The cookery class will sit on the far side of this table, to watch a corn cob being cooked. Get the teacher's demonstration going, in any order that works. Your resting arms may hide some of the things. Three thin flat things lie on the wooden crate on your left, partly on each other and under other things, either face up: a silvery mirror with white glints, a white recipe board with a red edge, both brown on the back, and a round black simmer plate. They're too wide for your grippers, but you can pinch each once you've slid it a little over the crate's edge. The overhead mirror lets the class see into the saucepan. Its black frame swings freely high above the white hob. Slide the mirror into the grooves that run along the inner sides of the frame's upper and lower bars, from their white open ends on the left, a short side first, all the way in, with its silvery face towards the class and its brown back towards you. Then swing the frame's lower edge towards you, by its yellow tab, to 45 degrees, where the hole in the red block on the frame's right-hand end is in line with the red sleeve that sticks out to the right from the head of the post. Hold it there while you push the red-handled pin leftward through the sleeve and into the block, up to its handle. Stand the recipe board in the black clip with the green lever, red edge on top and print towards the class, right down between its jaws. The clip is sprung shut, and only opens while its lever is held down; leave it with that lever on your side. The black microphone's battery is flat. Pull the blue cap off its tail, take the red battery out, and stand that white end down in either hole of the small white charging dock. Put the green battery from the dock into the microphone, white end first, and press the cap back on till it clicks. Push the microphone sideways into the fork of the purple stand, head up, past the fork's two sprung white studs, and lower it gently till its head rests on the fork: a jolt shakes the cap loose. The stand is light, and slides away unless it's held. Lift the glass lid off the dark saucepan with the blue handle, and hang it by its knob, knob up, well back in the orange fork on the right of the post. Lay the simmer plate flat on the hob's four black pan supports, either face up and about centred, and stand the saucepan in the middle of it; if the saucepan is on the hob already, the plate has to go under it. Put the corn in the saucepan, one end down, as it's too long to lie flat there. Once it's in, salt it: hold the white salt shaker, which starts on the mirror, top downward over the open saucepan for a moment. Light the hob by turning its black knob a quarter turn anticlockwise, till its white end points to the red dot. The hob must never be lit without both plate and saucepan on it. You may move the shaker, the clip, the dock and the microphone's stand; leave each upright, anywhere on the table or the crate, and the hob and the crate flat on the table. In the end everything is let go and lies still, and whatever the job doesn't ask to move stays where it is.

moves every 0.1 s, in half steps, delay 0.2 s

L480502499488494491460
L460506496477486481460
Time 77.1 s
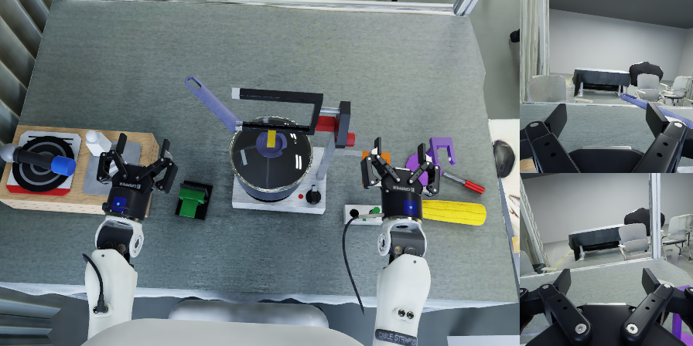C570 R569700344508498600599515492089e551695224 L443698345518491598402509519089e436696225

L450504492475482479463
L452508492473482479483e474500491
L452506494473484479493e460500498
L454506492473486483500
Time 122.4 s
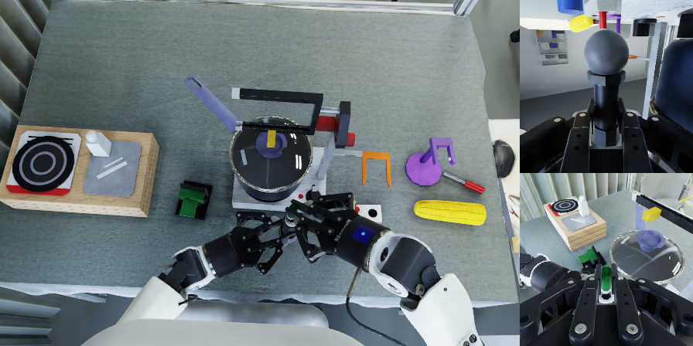C570 R513685302431549553561500579015e584683222 L516711301591493540540500408026e429696229

R504506496
R502506498
R502508500
R500512500
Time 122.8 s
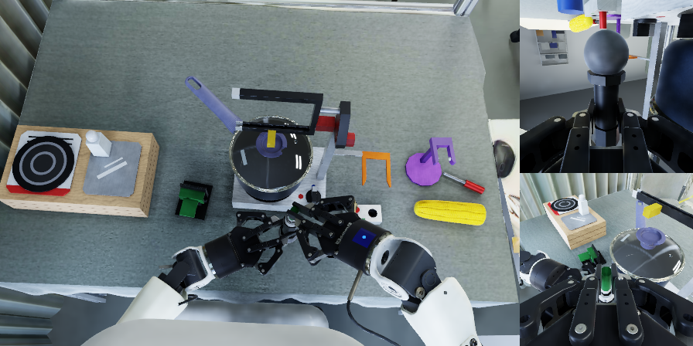C570 R513686301431549554561500579015e584683220 L516711301591493540540500408026e429696229

R500512500
R498512498
R500514498
R500510500
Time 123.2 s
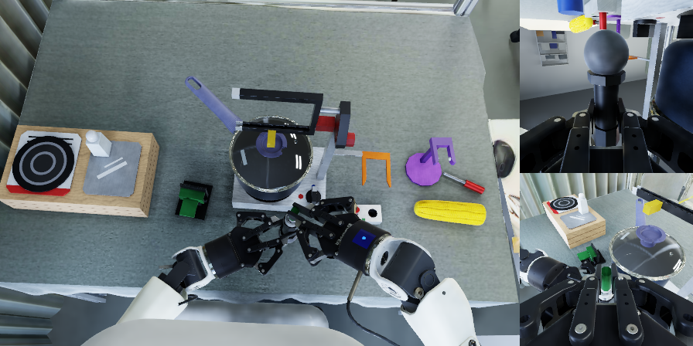C570 R513688301431548554561499579015e584683219 L516711301591493540540500408026e429696229

R500504500
hold
hold
hold
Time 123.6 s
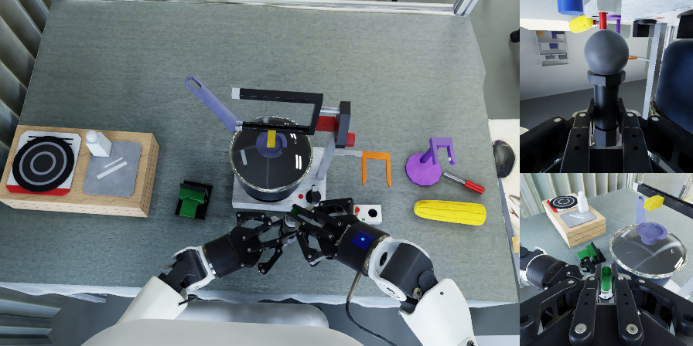C570 R513689301431548554561500579015e583683218 L516711301591493540540500408026e429696229

R500508500
R500516500
R500518500
R500516500
R500516500
R500516500
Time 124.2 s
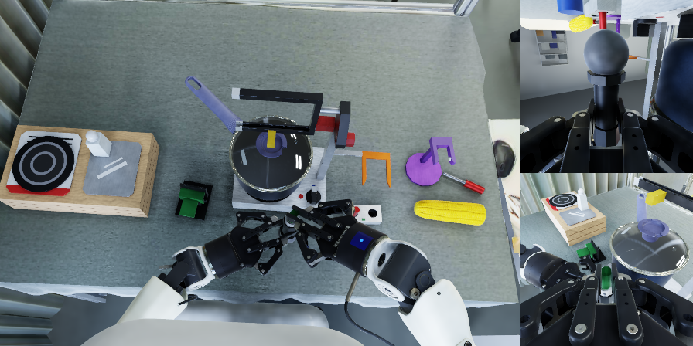C570 R513692301431549554561499579015e583683217 L516711301591493540540500408026e429696229

R500512500
R500506500500500500518
R500502500500500500518
R500500498500500500514
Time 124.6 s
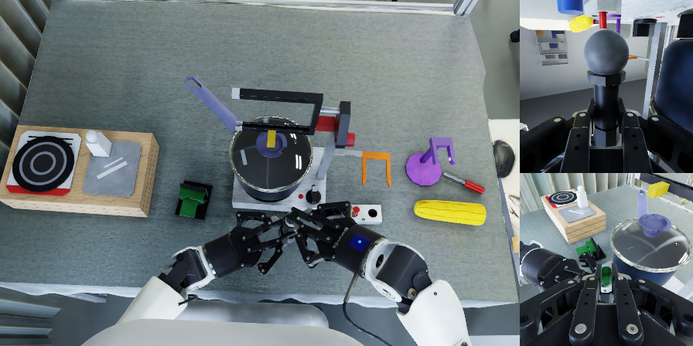C570 R513694301431549554561499579016e582684217 L516711301591493540540500408026e429696229

hold
hold
hold
hold
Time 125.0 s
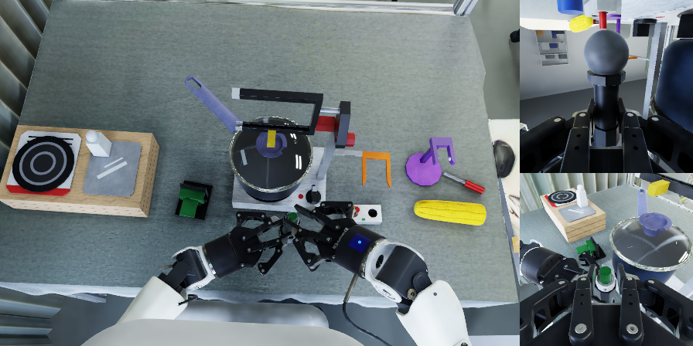C570 R513694301431549553561499579030e583683216 L516711301591493540540500408026e429696229

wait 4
R516486489
R529472479
R531480481
R523494487500504498500
R518504491500506500525
R516512493500506500525
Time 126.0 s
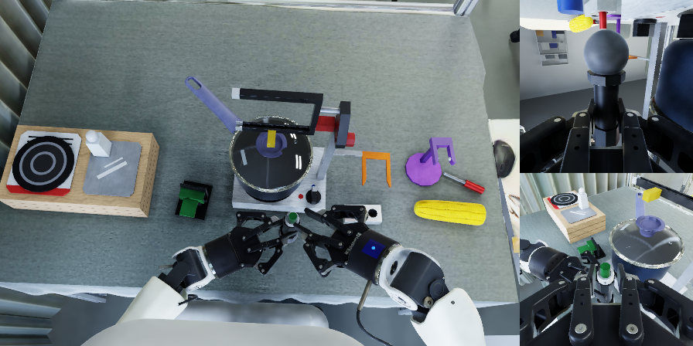C570 R518690298431548554561499579030e586681213 L516711301591493540540500408026e429696229

R526536497498514498516
R534556498498522498500
R526550495496518500500
R526552495496516502500
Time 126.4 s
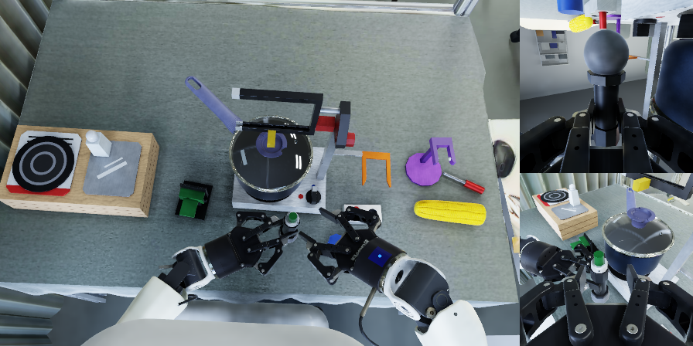C570 R523694298436548560568498574054e586681207 L516711301591493540540500408026e429696229

R534560498500522500500
R534566494496524500500
R532566495496522502500
R536566498498524500500
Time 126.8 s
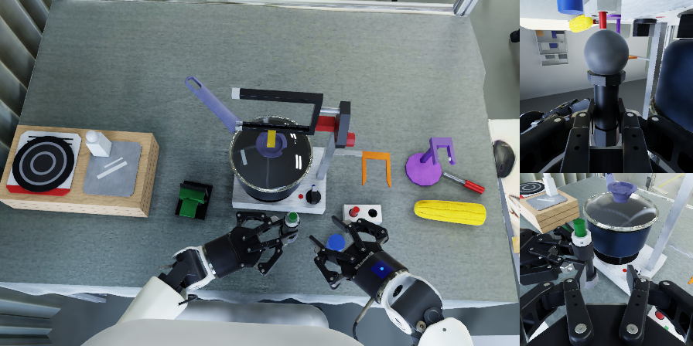C570 R529705297445549568577498563054e582682198 L516711301591493540540500408026e429696229

R536566496496524500500
R532562497498522500500
R530558497498520500500
R524550497496516500500
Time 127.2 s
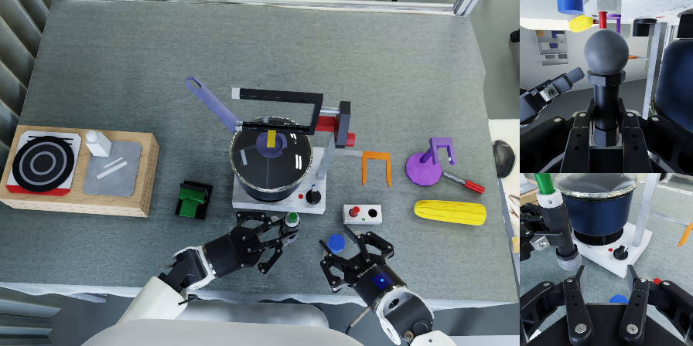C570 R536718297457549576587499550054e576683192 L516711301591493540540500408026e429696229

R518536497498512500500
R508530500500506500500
R504530502
R500526504498502500500
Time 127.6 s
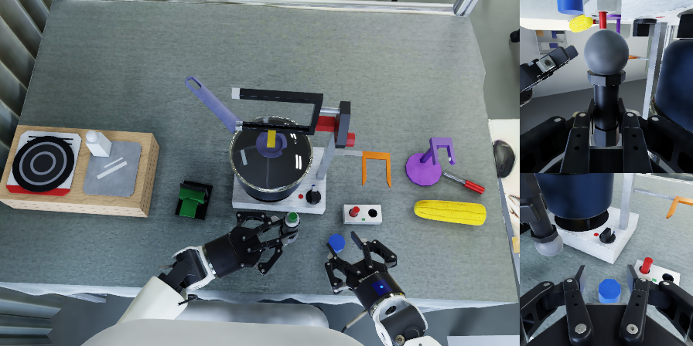C570 R541727297465550579591499541054e573684190 L516711301591493540540500408026e429696229

R500518504
R498514504
R500514504500502500500
R498514504
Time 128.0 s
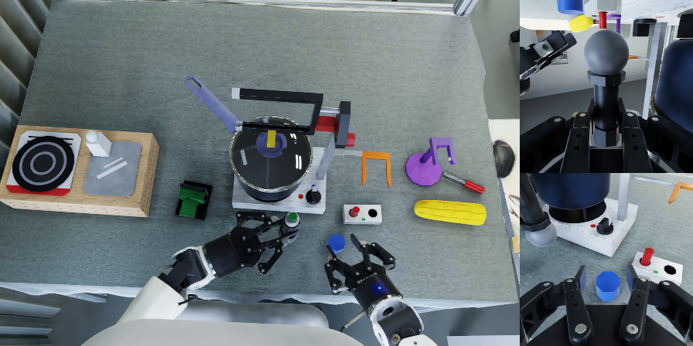C570 R541731297466550580592499540054e571685191 L516711301591493540540500408026e429696229

R500516504
R500510504
R498504502
hold
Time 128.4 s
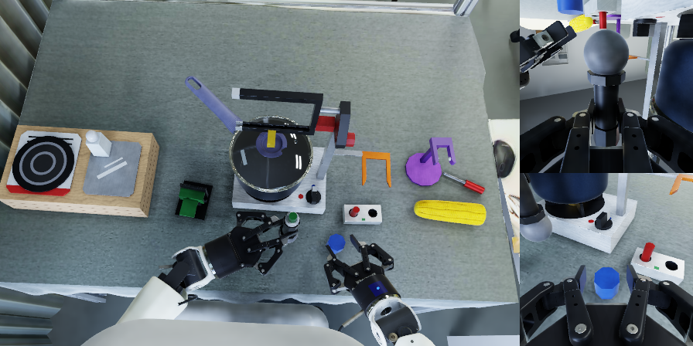C570 R542734297467550580592499539054e571686191 L516711301591493540540500408026e429696229

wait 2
R496514506500502500500
R496526510
R496530510500504502500
R498524510
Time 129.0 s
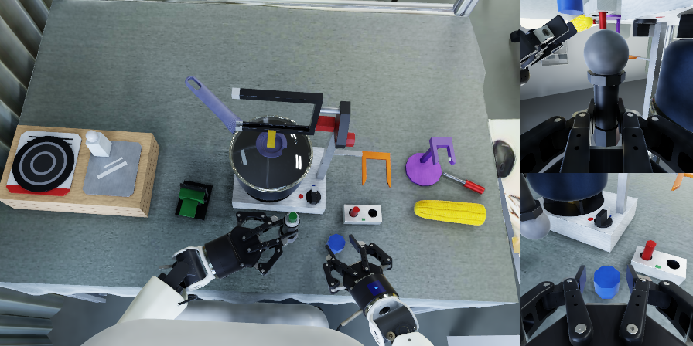C570 R541736298467550580592499538054e570686192 L516711301591493540540500408026e429696229

R496520508
R498510506
R498508504500502500500
R498510504
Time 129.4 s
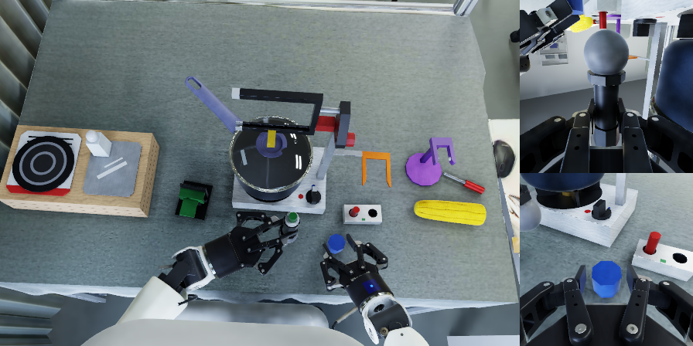C570 R541741299468550581593500537054e568688195 L516711301591493540540500408026e429696229

R498514506
R498514506502502500500
R498512506
R498506502500502500460
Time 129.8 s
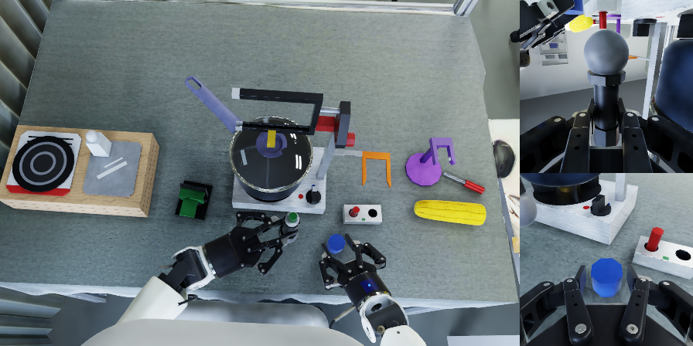C570 R540743300469550581593500536054e567689196 L516711301591493540540500408026e429696229

R500500502500502500460
R500500502500500500460
R500500500500500500464
R500500500500500500464
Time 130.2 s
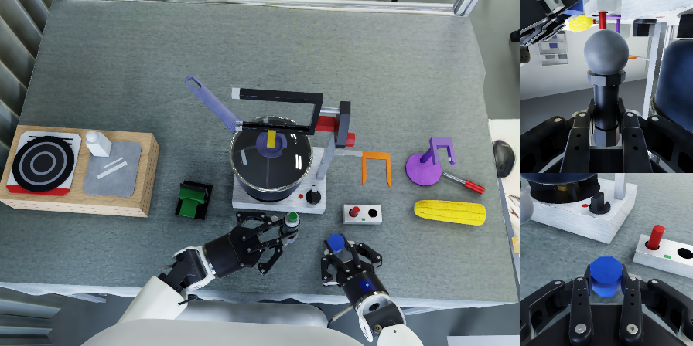C570 R540744301470549582594499535037e566689196 L516711301591493540540500408026e429696229

R500500500500500500464
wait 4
R498468500500498500490
R494436500
R488408501500492500490
R478396499500486500490
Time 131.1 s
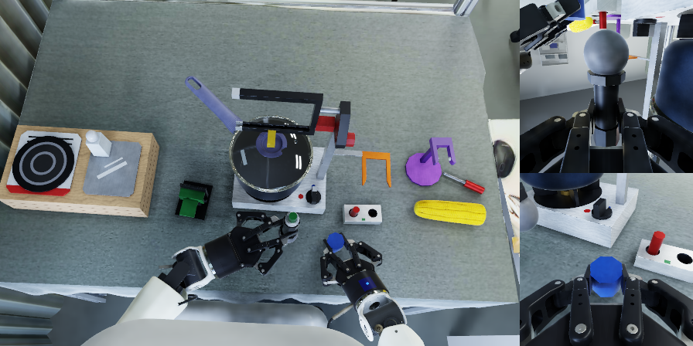C570 R539740301469550581593500536037e567688196 L516711301591493540540500408026e429696229

R476388503502484500490
R474388501502484500490
R470388503502482500490
R466386506504480500490
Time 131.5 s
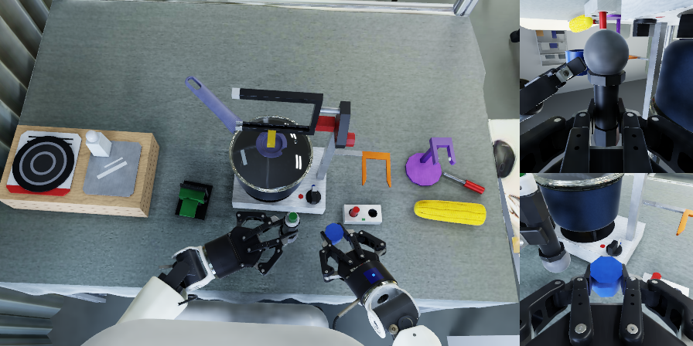C570 R535719301462550577590501544037e572686195 L516711301591493540540500408026e429696229

R462386508504478500490
R458388510504476500490
R451396512506470500490
R442404511506466500490
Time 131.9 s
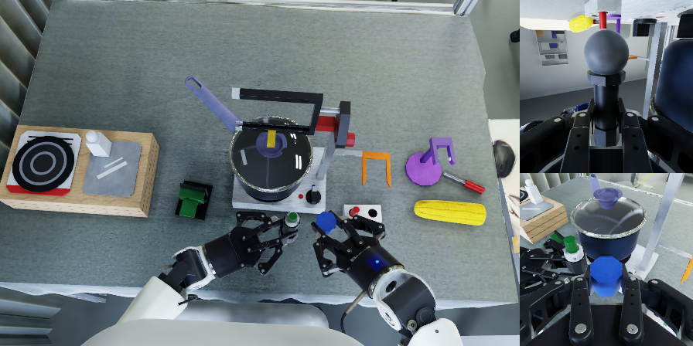C570 R527697301450550570582502557037e578685203 L516711301591493540540500408026e429696229

R444442511506468500490
R450474510506472500490
R468500505500482500490
R482506505500490500490
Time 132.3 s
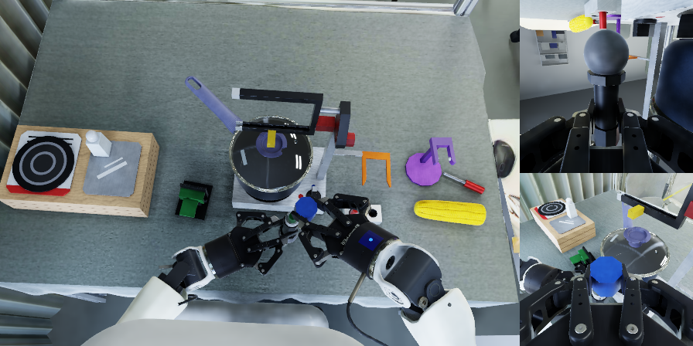C570 R515683302435549559567500574037e581685218 L516711301591493540540500408026e429696229

R492518502
R496524500
R498522498e487508489
R498518498
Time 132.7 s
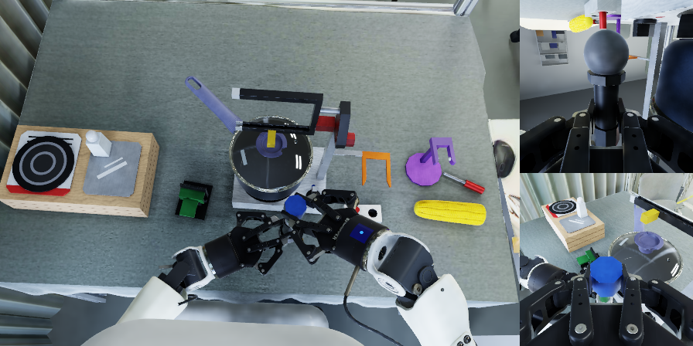C570 R512685303431548554562500579037e580685221 L516711301591493540540500408026e429696229

R500516500
R500516500
R500516500
R500516498
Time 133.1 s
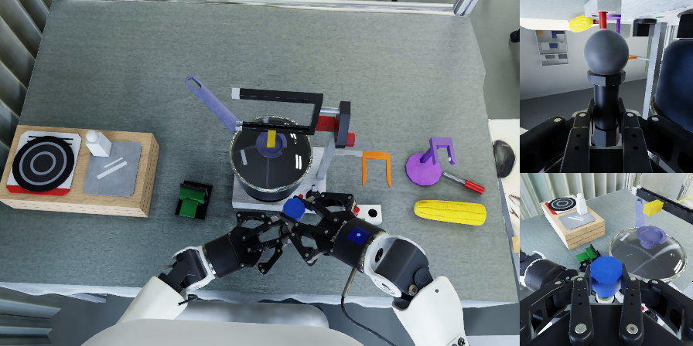C570 R512688303431549554562500579037e579686220 L516711301591493540540500408026e429696229

R500516498
R498510498
R498504498
hold
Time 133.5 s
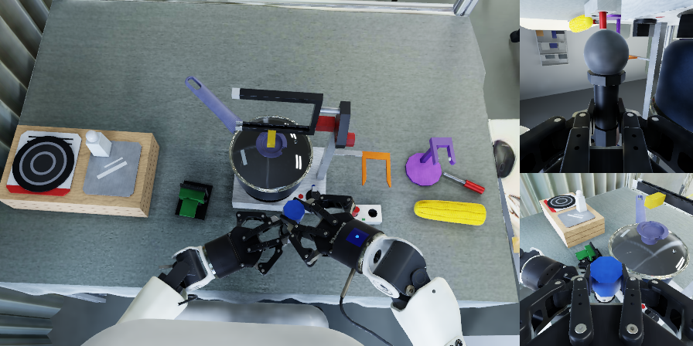C570 R512691303431549554562500579037e579686218 L516711301591493540540500408026e429696229

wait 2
R502506498
R502510496
R504512498
R502510498
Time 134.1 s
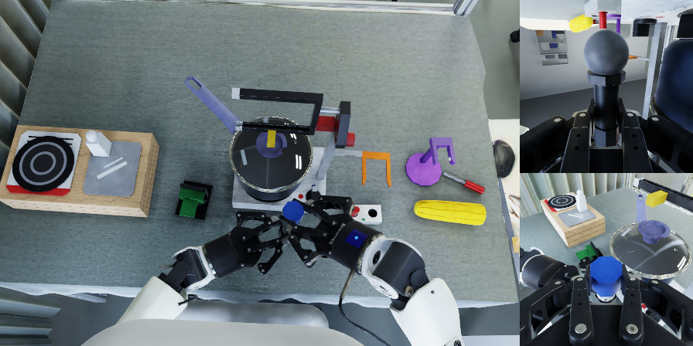C570 R512692302431548554562500579037e578686218 L516711301591493540540500408026e429696229

R502512500
R502514500
R500516500
R500518500
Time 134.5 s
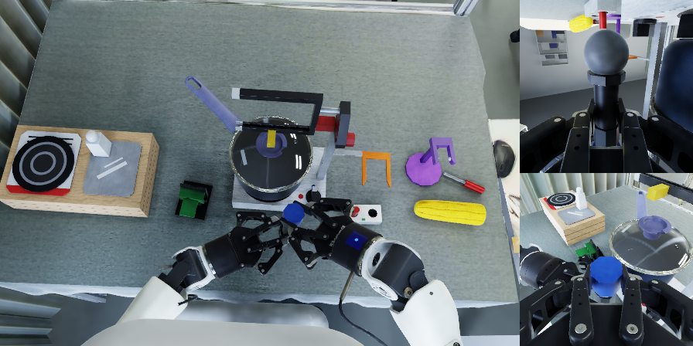C570 R512694302431548554562500579037e578686216 L516711301591493540540500408026e429696229

R500512498
R502516498 L502496498
R502520498 L502494500
R500514500e512494499
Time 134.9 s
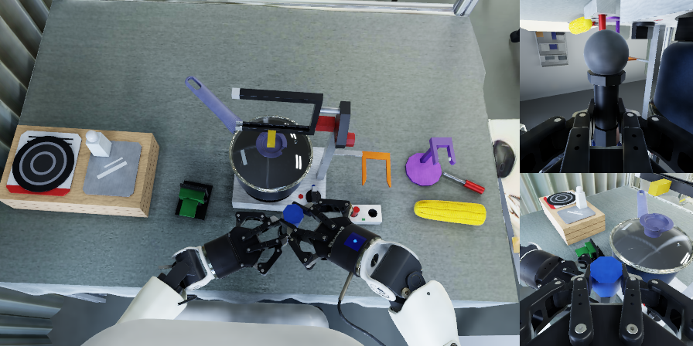C570 R512696302431548554562500579037e578686216 L515711301591494540540500409026e429696229

R502508500e512492501
R502506498 L502496500
R502506498 L502496500
R502506498 L502496500
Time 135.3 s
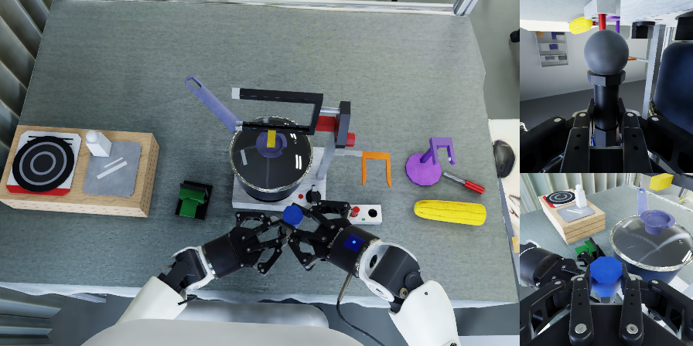C570 R512697302431548554562500579037e579686215 L515711301591494540540500409026e429696229

R502506498
R502506500
R502506500
R502506498
R502506498
R502506498
R502506498
R502506498
R502506498
R502504498498502498519
R502502498498502498519
R500502498498502498516
R498494500 L492520500
R515482485 L492516500
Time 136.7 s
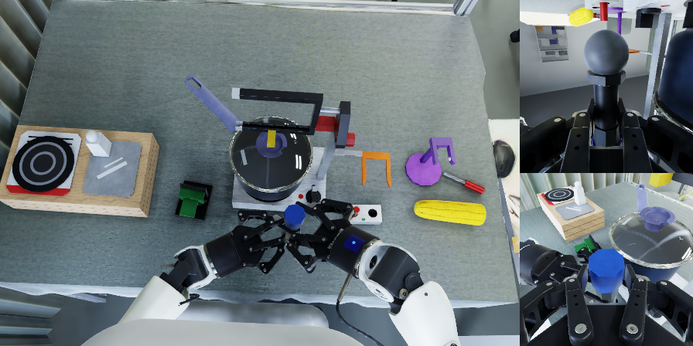C570 R512698302432549554563500578052e579686215 L517709301591491540540500408026e429696229

R535470472 L496510500e486498509
R537470476500504498529 L498506500e484498509
R525470485500506498529
R510464498502510500519 L472512503498506510490
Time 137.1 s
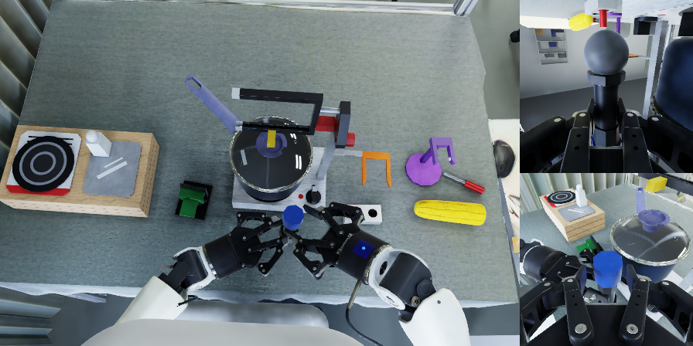C570 R516694299432549555563500578058e582684213 L516711301591493540540500408026e428695229

R502462506502514500500 L444524505497512520490
R494464508502514502500 L436524509499510522490
R489452519502520502500 L438524507499512522490
R485440525502526500500 L436524505497514524490
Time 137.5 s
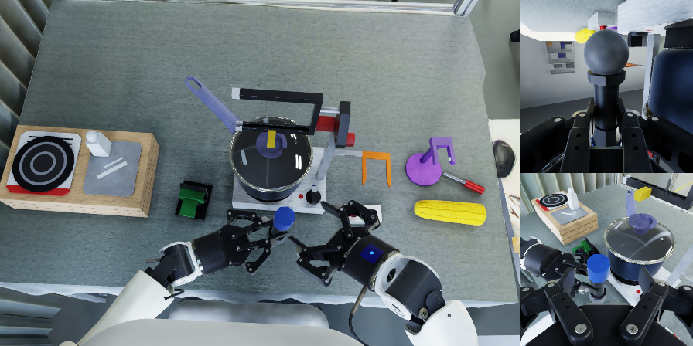C570 R518688298437550560569500572082e582684212 L509714301594502535535502406026e422694231

R481442521504520502500 L442520509499510522490
R479450525506524504500 L446518504501510526490
R479456531508532502500 L440520501502510534490
R469464531510532504500 L438518501504508536490
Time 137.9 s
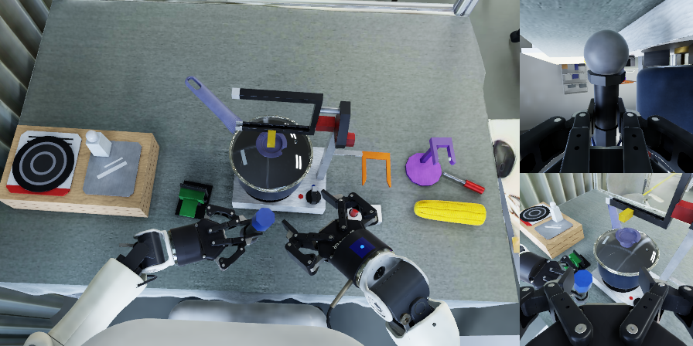C570 R516679302449550570581499559082e574688218 L498719302595519526526506403026e412691235

R469476531512532505500 L444514497506506536490e439466519
R471498531512532505500 L452512494508506538490e441464517
R471512531512532505500 L452512494508506540490
R473536527512530507500 L460510494508504536490
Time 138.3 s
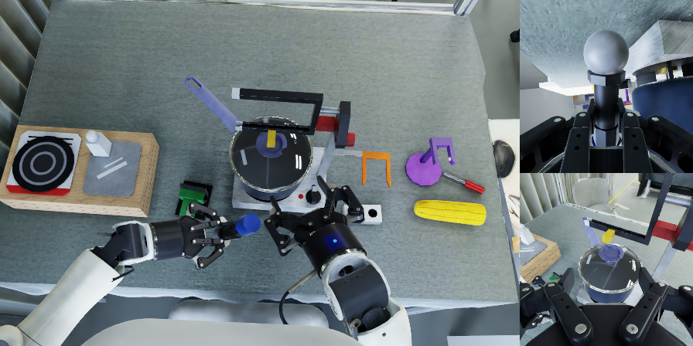C570 R513674309469544584593496536082e559693222 L486723301588543522517514403026e402686237

R473552527514530507500e458506466 L460512496508502536490
R477566527512526505500e475502479 L464514498508502534490
R479564531512520503500 L468512497505502530490
R487550527510516504500 L478510497503502522490e481482515
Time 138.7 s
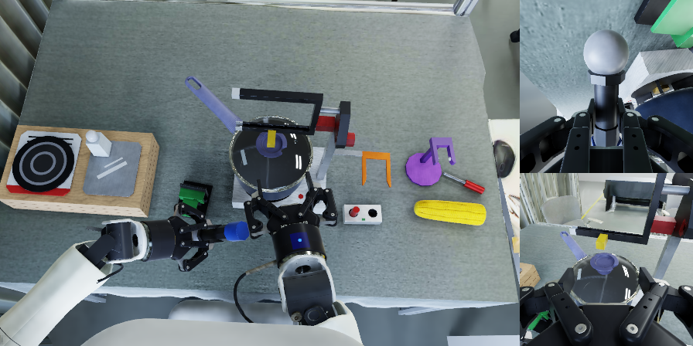C570 R508681316488532594599497513082e547696218 L477726300573564523509524403026e396682239

R492536538504508502500 L478510499503502524490e483482517
R495528556502504502500e509496558 L470514499505500530490
R500512554e519496563 L478510499505500522490
R501498528 L476514497503502524490
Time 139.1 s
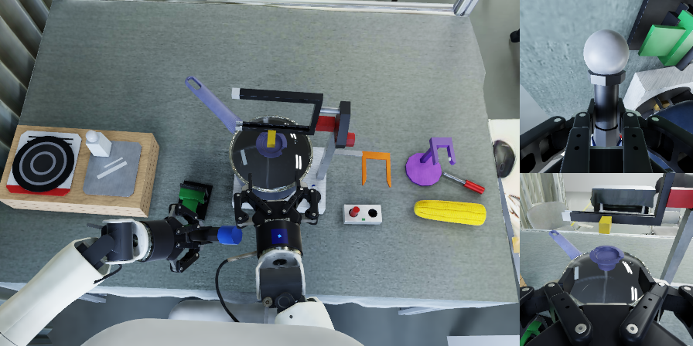C570 R505691323496527596600499504082e542696218 L472729300559577525503529404026e393679241

R500494508 L466520500506500534490
R500496502 L464520500506502538490
R500496502e521496521 L468520497506502536490
R502496502e525496525 L470518499506502534490
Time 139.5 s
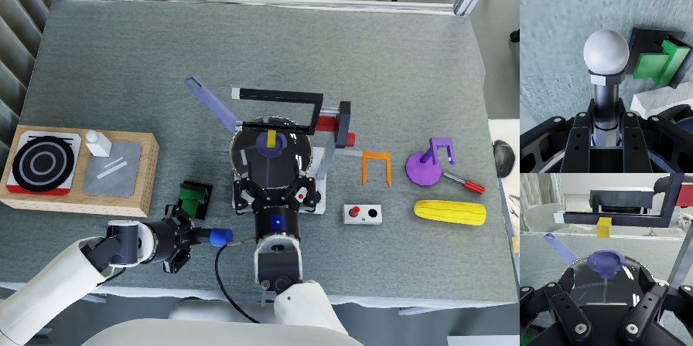C570 R505692328497526596600499504082e545695225 L465733301541587528495533406026e393679242

R502496504 L470520497506502534490
L484512497503500520490e499490522
L492512494501500512490e495488520
L484514501503500514490
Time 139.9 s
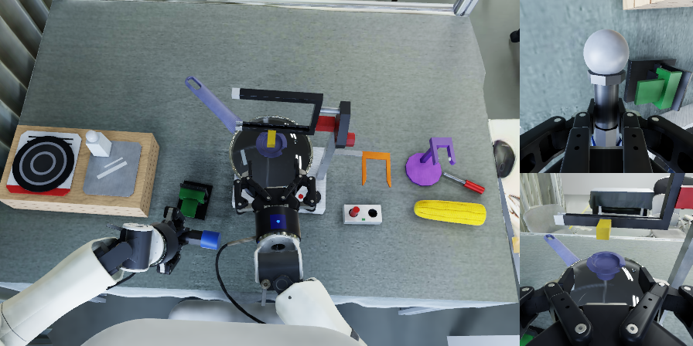C570 R505692328497526597600499504082e547695227 L459737301519593532486535407026e395679245

L488522499500500510490
Re513496513 L498522494
Re513496513 L500520494
L498518494
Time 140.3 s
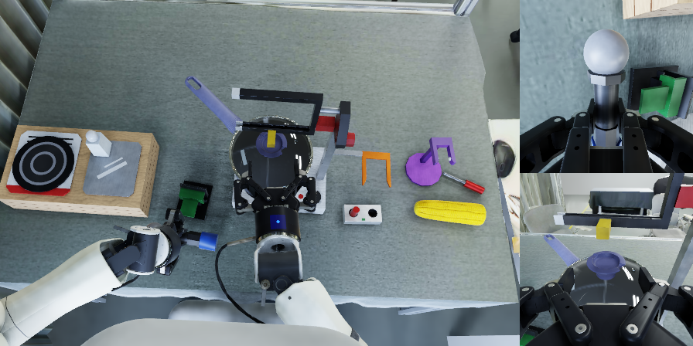C570 R505692328497526597600499503082e548695227 L457739301512593534483536408026e396678247

L498516492
L500516492
L500518492
L500516492
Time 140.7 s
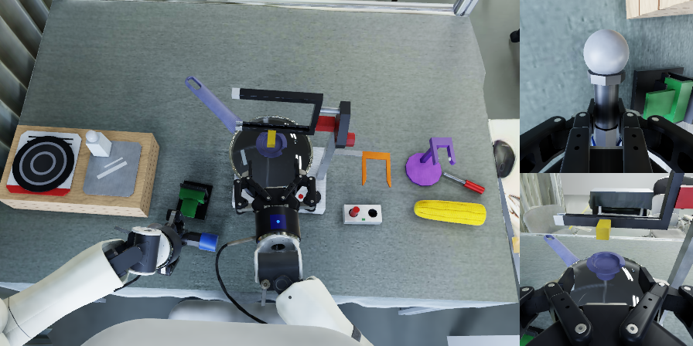C570 R505692328497526597600499504082e549694228 L457742302512593534483536408026e396679247

L500510492498500500514e496492508
L500506494498500500511e494492510
L496502498498498502509
L496502496
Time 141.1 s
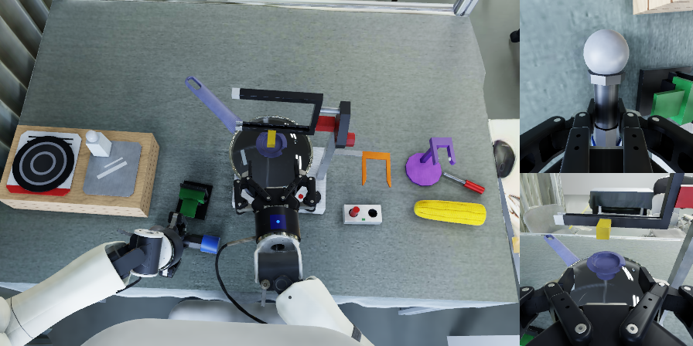C570 R505692328497526597600499503082e549694229 L457744301512593534483535408031e397679247

L498504494
L498502496
hold
hold
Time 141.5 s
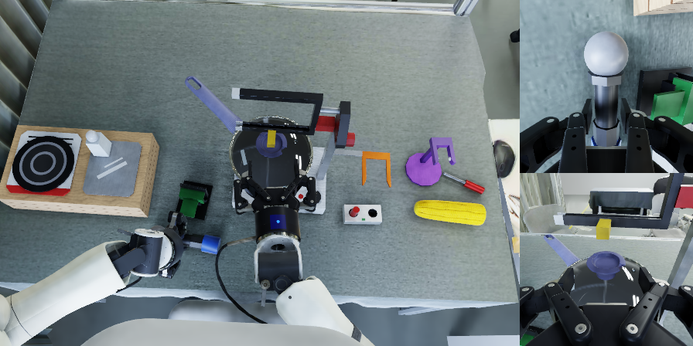C570 R505692328497526597600499503082e549694229 L457744301512594533483535408036e396679248

hold
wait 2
R501502516 L496472492
R499506532 L491444482
R499500526 L491460488
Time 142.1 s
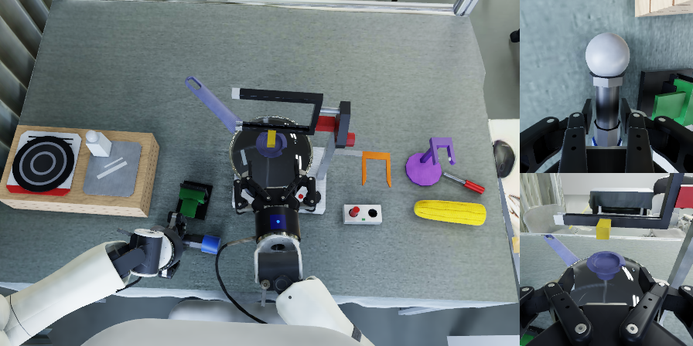C570 R505692329497526596600499504082e549694229 L456743300511594533483534407036e396678248

R497500526 L486472499502496496513
R498504534 L478468503502490494513
R500504542 L461466520502480490509
R498504542 L451472530501474486500e462466498
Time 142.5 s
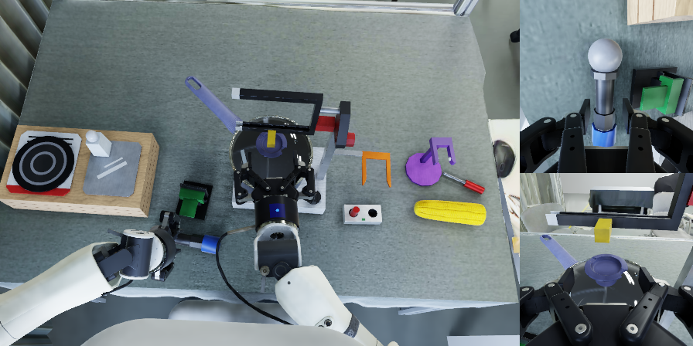C570 R505694334497526596600499504082e548694233 L454735299512593534486535407044e391675247

R499500526502500500460 L444476539503470486500e462462498
R498496508502500500460e509494516 L442474545503470488500
R498498500500500502460e511496512 L461484532502480492500
R500498502500500500460 L461484530502480490500
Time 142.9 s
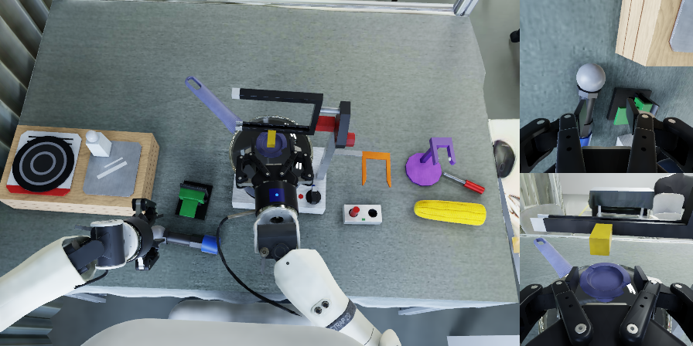C570 R505695341497526597600499503066e547692237 L445729305515592537507537407049e384669245

R500498500500500500460 L455480534501474486500
R502498500502500500460 L457484528502480492500
L461486528502480490500
L454482536501472486500
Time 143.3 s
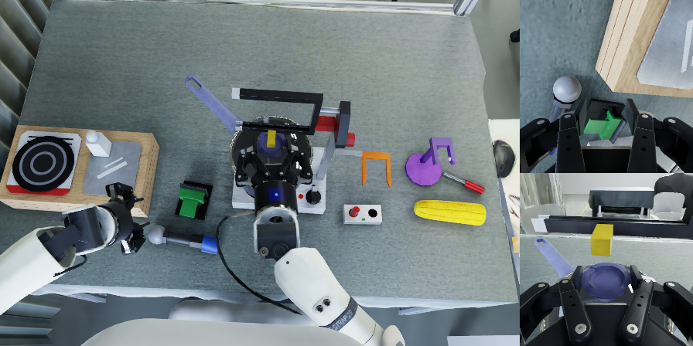C570 R505695341497526596600499503062e548692239 L437724312516590541525537410049e381666244

L459486528502478492500e484478501
L461488528502480490500e486478501
L452482538503474486500
L459486532504478492500
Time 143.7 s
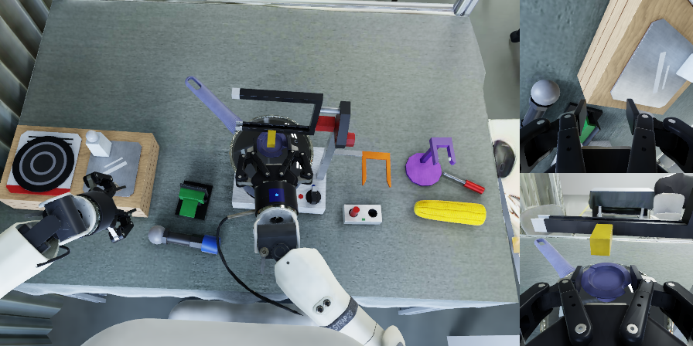C570 R505695341497526597600499503062e548692238 L429722318516588544542535416049e378663243

L461490528502478490500
L454488536501472486500
L461490528502480492500
L463492528502480490500
